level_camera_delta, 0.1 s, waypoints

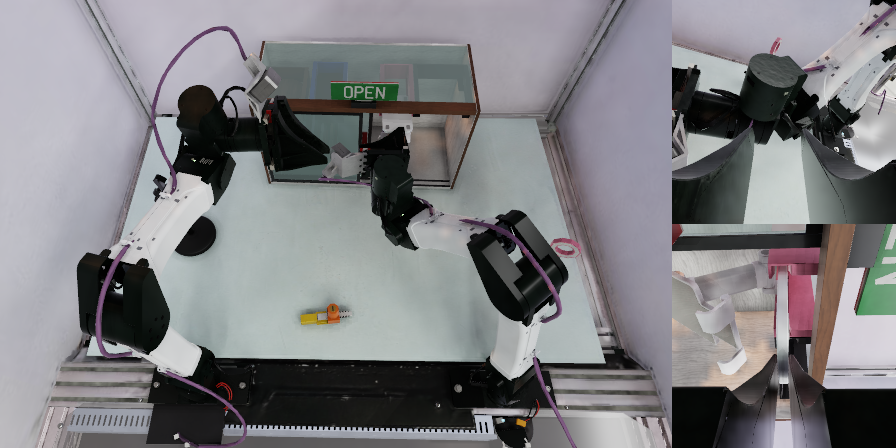R 119 710 643, 0 0 100, 2 -100 0, 6. L -37 580 485, 100 -5 -3, -5 -36 -93, 33. Camera 955, -2 86 51, 100 2 0

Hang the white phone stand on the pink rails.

R502501512501499499494 L500500500500500499501
